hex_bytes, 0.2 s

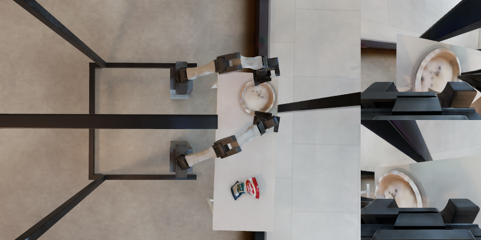R 515 1971 39, 33 88 35, -3 38 -93, 45. L 508 1966 248, 28 87 -41, 0 -43 -90, 45. Camera 1998, 2 100 0, 100 -2 0

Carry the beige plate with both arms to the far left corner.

80E8067557F17E280A53684580A7077F97FA808513
